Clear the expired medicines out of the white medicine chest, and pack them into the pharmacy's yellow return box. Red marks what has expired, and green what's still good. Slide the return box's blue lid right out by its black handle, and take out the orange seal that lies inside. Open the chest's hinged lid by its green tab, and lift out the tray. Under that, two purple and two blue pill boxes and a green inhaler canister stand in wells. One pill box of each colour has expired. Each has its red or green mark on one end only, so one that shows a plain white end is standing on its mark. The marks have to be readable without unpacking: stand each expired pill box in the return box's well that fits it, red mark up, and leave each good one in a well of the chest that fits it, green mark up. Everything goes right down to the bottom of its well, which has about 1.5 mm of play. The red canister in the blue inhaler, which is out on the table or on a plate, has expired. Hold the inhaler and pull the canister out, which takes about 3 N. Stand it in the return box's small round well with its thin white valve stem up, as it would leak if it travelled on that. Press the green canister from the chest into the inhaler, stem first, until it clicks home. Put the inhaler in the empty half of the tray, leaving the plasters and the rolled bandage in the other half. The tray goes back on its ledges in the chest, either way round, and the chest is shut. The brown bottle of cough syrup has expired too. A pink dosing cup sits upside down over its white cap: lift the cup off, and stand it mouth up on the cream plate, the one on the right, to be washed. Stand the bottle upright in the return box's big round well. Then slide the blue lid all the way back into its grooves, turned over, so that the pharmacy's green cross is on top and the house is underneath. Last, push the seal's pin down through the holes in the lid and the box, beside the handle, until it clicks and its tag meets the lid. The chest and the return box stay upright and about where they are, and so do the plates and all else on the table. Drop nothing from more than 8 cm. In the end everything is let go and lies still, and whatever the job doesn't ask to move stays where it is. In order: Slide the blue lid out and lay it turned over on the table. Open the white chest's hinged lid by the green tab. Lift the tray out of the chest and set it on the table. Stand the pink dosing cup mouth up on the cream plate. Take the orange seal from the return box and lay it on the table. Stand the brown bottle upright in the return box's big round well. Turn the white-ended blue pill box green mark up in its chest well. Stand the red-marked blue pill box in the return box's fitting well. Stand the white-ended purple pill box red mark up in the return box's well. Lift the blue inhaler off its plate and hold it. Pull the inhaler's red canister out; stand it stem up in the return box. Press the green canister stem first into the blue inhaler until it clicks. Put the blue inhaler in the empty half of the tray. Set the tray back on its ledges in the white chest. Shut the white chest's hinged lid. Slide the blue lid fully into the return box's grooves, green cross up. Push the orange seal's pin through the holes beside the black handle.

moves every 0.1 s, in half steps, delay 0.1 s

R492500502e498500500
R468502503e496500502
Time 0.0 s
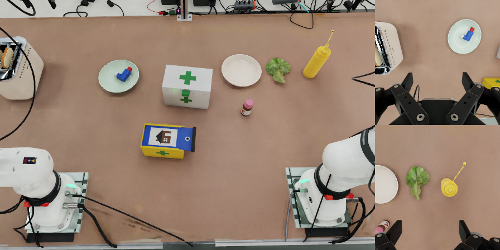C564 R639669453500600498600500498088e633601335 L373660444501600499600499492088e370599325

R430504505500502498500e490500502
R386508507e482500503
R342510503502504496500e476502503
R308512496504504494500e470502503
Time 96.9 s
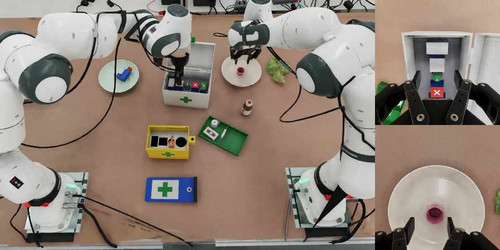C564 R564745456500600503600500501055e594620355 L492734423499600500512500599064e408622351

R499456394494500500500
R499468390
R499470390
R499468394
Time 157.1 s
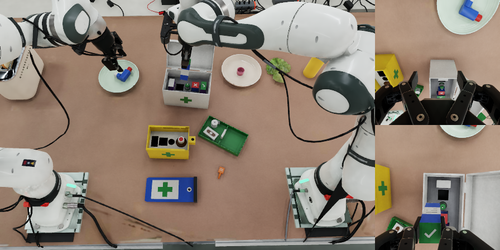C564 R494704419492600495510505599033e589616343 L434705420523597500508498600074e378598316

R470544535511502482490 L457494514500504538500
R481534527509502486490 L467496515499504528500
R487524519508502490490 L475496515499504522500
R489520516508502492490 L479496515499502516500
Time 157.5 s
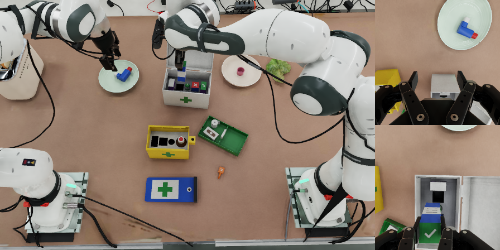C564 R492711422498600496511504599033e583623346 L430705421509600500510499600074e379598316

R489520512508500494490 L481496513499502516500
R489520512508500494490 L483494513499502516500
R489524512508500496490 L483492513499502516500
R487524513508500496490 L485492513499502514500
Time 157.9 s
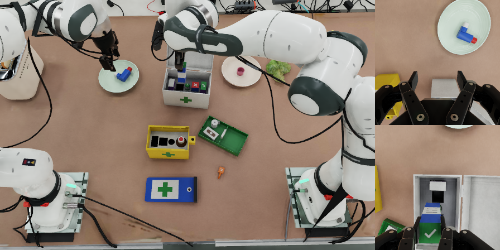C564 R492713422499600496511504599033e582624347 L428706421504600500510500599074e379599318

R487520513510500496490 L487492513500502510500
R487516513510500496490 L489492512500502508500
R485512513510500498490 L489492512500502508500
R485510513510500498490 L489490512500502508500
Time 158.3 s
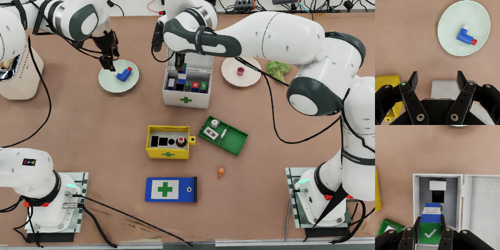C564 R492714422499600496511505599033e581624347 L428706421503600500510500599074e379599318

R485508513510500498490 L489490512500502508500
R487508513510500498490 L494492510500500506500
R488508509508500498490 L498496508
R490508506
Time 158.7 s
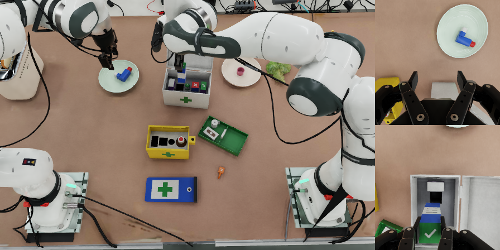C564 R491714423499600499511501599033e581625347 L427705422500600500511500599074e379599319

R494504504
R498500506
R500496506
R500496504
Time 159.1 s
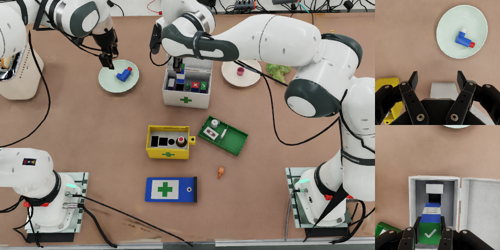C564 R491715423500600500511500599033e580625347 L427705423500600499510501599074e379599320

hold
hold
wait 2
R496514498
R492526496
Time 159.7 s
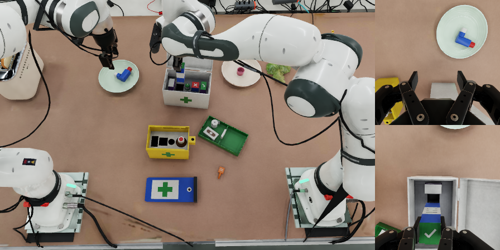C564 R491715424500600500511500599033e580626347 L427705423500600499510501599074e379599320

R492536496
R490544498
R492544498
R494540498
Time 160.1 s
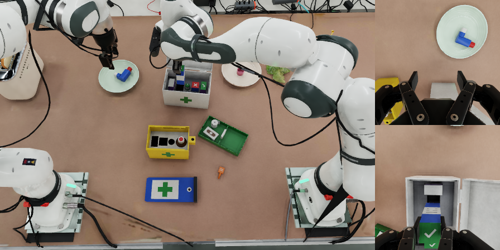C564 R490721424501600500511500599033e578627347 L427705423500600499510501599074e379599320

R496534496
R496520494
R498516492
R498514490
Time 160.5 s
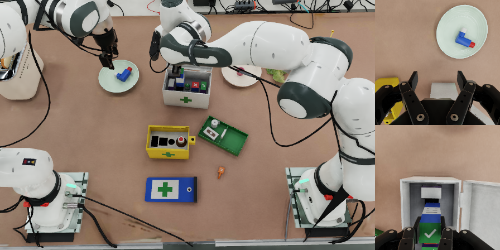C564 R490725425502600501510499599033e577629348 L427705423500600499510501599074e379599320

R498518490
R500520490
R500524490
R502518490
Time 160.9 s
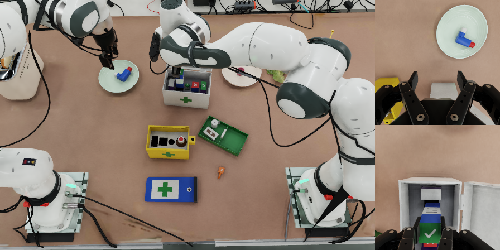C564 R489727425502600501510499599033e577630348 L427705423500600499510501599074e379599320

R502512490
R502506490
R503502488498500506490
R503502488498500506490
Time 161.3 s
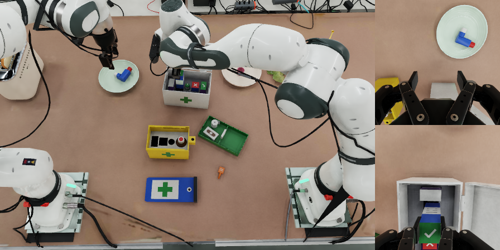C564 R489729425502600501510498599033e576631348 L427705423500600499510501599074e379599320

R503502488
R507500486
R507496488
R506492490
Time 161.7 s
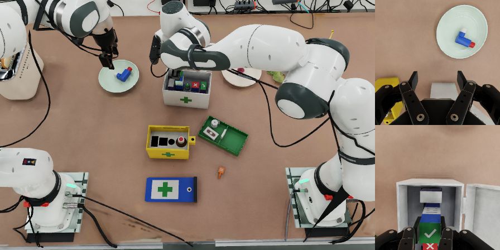C564 R489730424500600501510499599033e577630348 L427705423500600499510501599074e379599320

R504490494
R500494496
hold
R496504500
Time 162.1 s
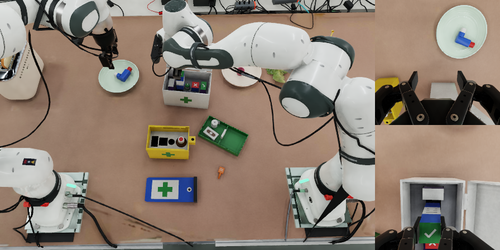C564 R490728423499600500511500599033e578628348 L427705423500600500510500599074e379599320

R498506502
R498506504
R498504504
R496504504
R496502504
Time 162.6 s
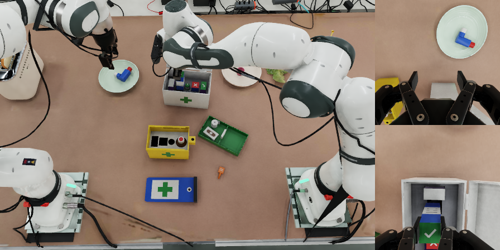C564 R490729423499600500511500599033e578628348 L427705423500600499510501599074e379599320

R498502504
R498502504
R496506506
R494510506
R494508506
R494506506
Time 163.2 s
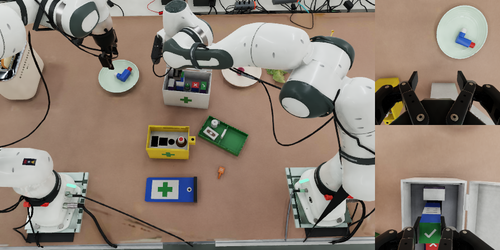C564 R490730423499600500510500599033e578628348 L427705422500600500510500599074e379599319

R494502506
R494498504
R494498504
R494498504
R494498504
R496500504
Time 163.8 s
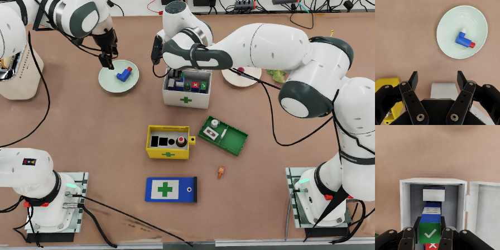C564 R489730423499600500510500599033e578629348 L427705422500600500510500599074e379599319

hold
hold
hold
hold
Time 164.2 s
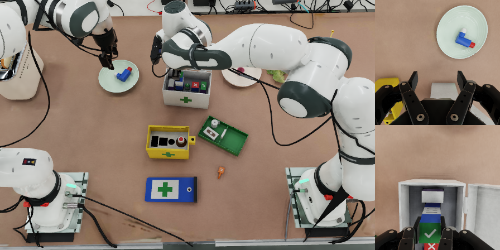C564 R489730424499600501510500599033e577629348 L427705422500600500510500599074e379599319

hold
R502498498
R502498498
R502498498
R504498498
R504504496
R502510498
R502512498
R502512498
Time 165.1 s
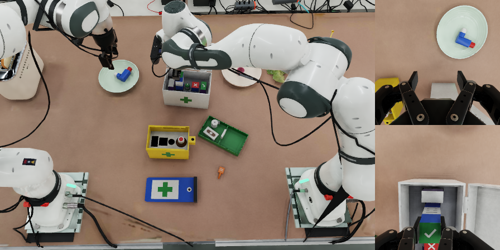C564 R489731424499600500510500599033e577630349 L427705422500600500510500599074e379599319

R502508498
R500506498
R500504498
R500504500
R500504500
R500504500
R500504500
R500504500
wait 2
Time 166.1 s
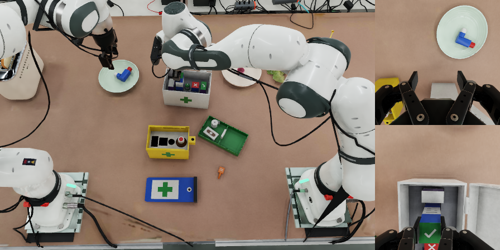C564 R489732424499600500510500599033e577630349 L427705422500600500510500599074e379599319

hold
hold
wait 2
R500506500
R500516500
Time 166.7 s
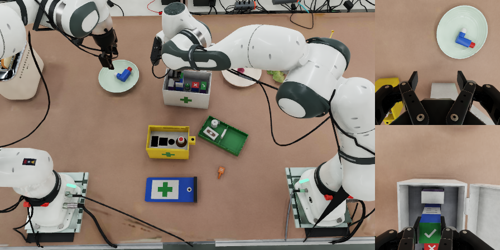C564 R489732424499600500510500599033e577630349 L427705422500600500510500599074e379599319

R502532500
R502544500
R502536500
R500536500
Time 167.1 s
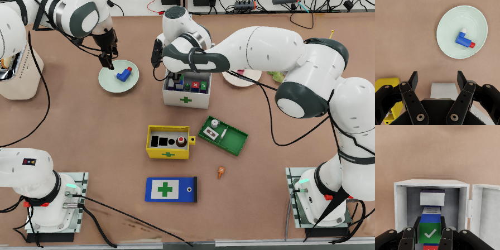C564 R489737424499600500510500599033e576631349 L427705422500600500510500599074e379599319

R500532500
R500530500
R500522500
R500520500
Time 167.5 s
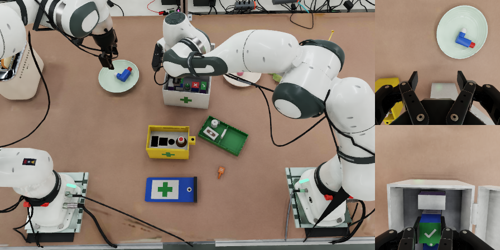C564 R489742424499600500510500599033e575633350 L427705422500600500510500599074e379599319

R500518500
R500518500
R500516500
R500516500
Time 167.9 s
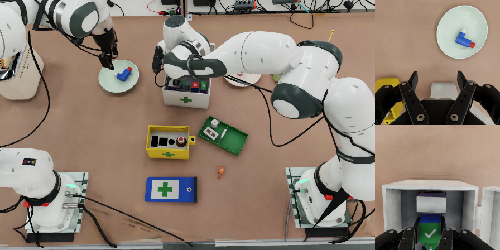C564 R489745424499600501510500599033e574634350 L427705422500600500510500599074e379599319

R500516500
R500512500
R500508500
hold
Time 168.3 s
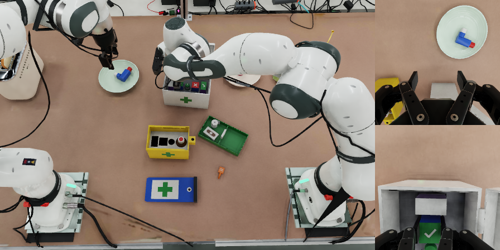C564 R489746424499600501510500599033e574635351 L427705423500600500510500599074e379599319

hold
hold
hold
R500500500500500500514
R500500500500500500511
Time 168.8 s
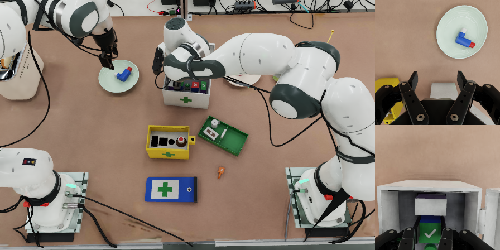C564 R489746424499600500510500599033e574635351 L427705423500600500510500599074e379599319

R500500500500500500511
R500500500500500500506
hold
hold
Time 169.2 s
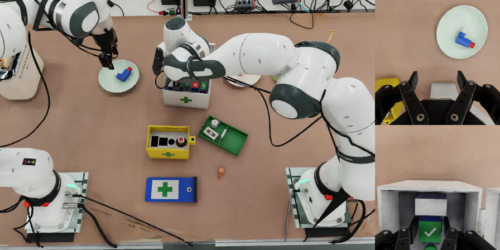C564 R489746424499600500510500599044e574634351 L427705422500600500510500599074e379599319

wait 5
R502474500
R502448500
R506424500
R512408499
R534422494498500496516
R552442492498500494516
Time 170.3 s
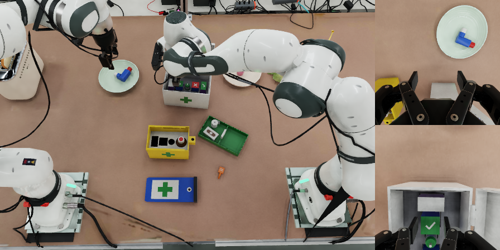C564 R488737424497600501511500599045e577631350 L427705422500600500510500599074e379599319

R573470489498500494515
R583488486498500494500
R583494484500500494500
R571492487
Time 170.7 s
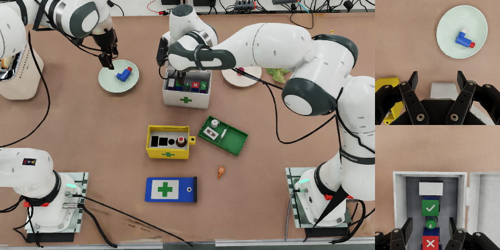C564 R496734424498600499511501599060e580626348 L427705422500600500510500599074e379599319

R559490487
R550490490
R544490492
R540490496502498496500
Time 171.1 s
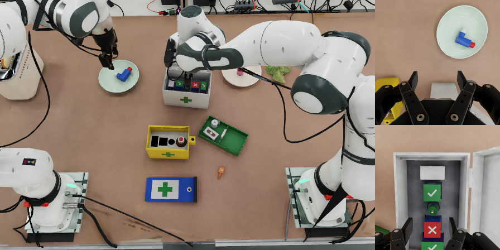C564 R502734422498600498512502599060e584622347 L427705422500600500510500599074e379599319

R540490498504498496500
R538490500504498496500
R538490500504498496500
R532488499504498494500
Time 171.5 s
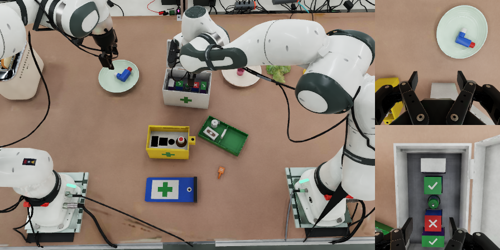C564 R505735421498600498512502599060e585621346 L427705422500600500510500599074e379599319

R526488501504498494500
R520488501504498496500
R518490501504498496500
R518490503504498496500
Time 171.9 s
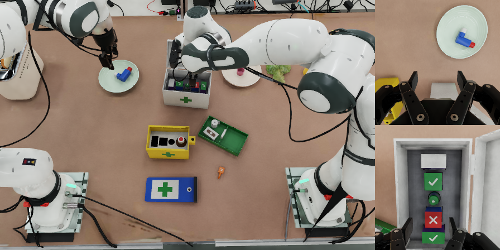C564 R506735421499600498511502599060e586620346 L427705422500600500510500599074e379599319

R518488503504498496500
R514490501
R510492500
R506496500
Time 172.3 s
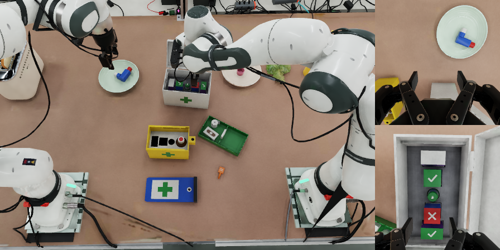C564 R508733422500600499510501600060e587619346 L427705422500600500510500599074e379599319

hold
hold
hold
R496502500
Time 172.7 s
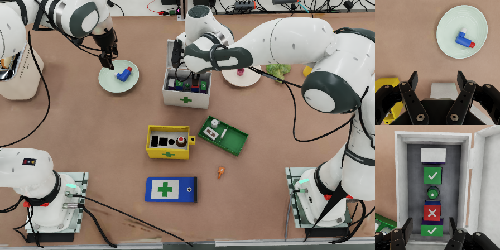C564 R509733421500600500510500599060e588618345 L427705422500600500510500599074e379599319

R496502500
R496502500
R496502500
hold
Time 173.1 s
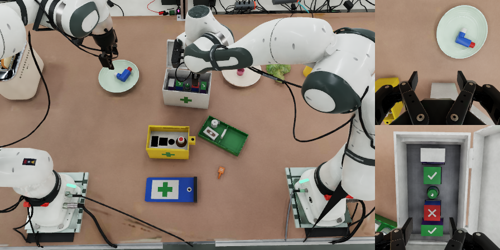C564 R508733421500600500511500599060e587619345 L427705422500600500510500599074e379599319

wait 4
R500516502
R498532502
R500546502
R500554502
R500556502
R498556502
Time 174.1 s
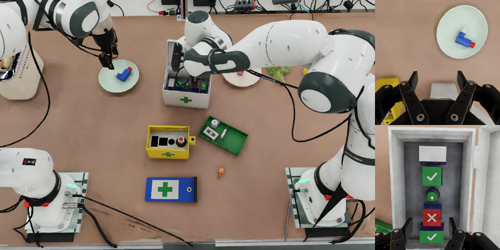C564 R508740421500600500511500599060e586620346 L427705422500600500510500599074e379599319

R498552500
R498552500
R498536500
R498520500
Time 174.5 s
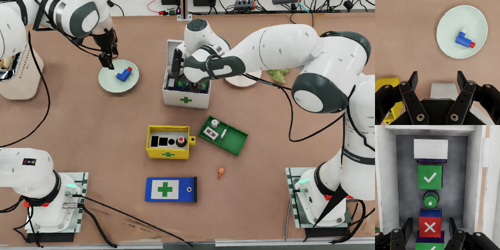C564 R508747422501600501510499599060e584623348 L427705422500600500510500599074e379599319

R498508500
hold
R498502498498500502460
R496502498498500502460
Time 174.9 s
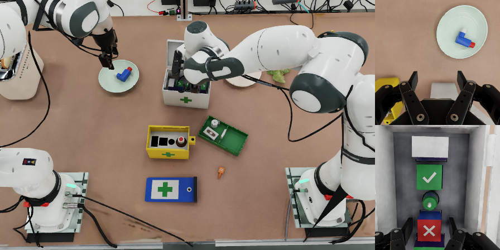C564 R508748422501600501510499599050e583624348 L427705422500600500510500599074e379599319

R498502498498500502460
R498504498498500502460
R498504498498500502467
R498504498498500502467
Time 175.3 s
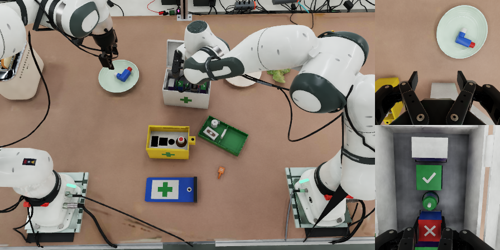C564 R508748422500600500511500599033e583624348 L427705422500600500510500599074e379599319

R498504498498500500467
R498504498
R498504498
R498504498
R498504498
R500486498
R500470496
R500452496
R502436496
R504420494
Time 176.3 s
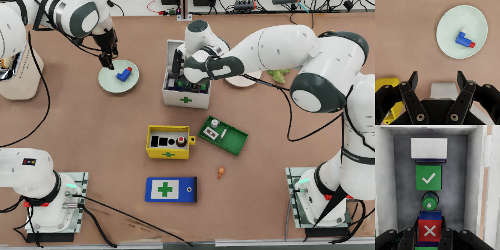C564 R508747422500600500511500599033e584623348 L427705422500600500510500599074e379599319

R504406494
R506390494
R506380494
R508374494
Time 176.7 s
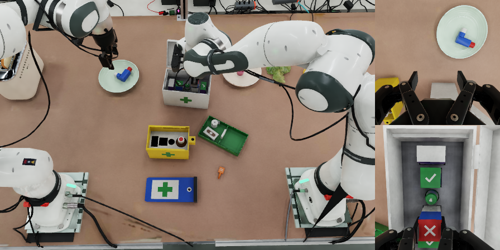C564 R508737422499600499512501599033e587620347 L427705422500600500510500599074e379599319

R510370494
R512376497
R512380497504498494490
R514386497504498494490
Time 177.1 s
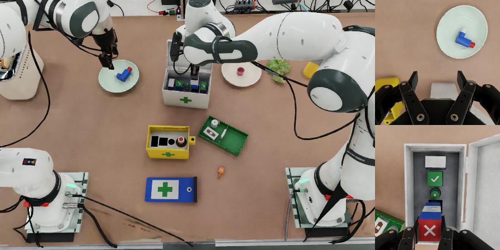C564 R507721421497600498511503599033e591616344 L427705422500600500510500599074e379599319

R509408484504498494490
R503426472506498492490
R490450450506498492490
R481466431506500490490
